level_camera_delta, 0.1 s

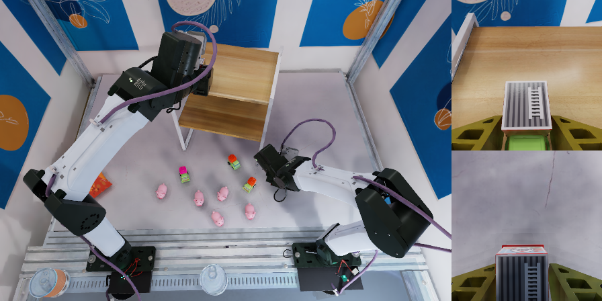R 185 811 366, 18 88 44, 95 -3 -32, 31. L -75 463 500, 19 52 83, 97 0 -23, 31. Camera 850, -1 87 50, 100 1 0

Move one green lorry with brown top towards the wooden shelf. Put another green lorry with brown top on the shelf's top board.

R499509502502499502494 L516507528501503500495
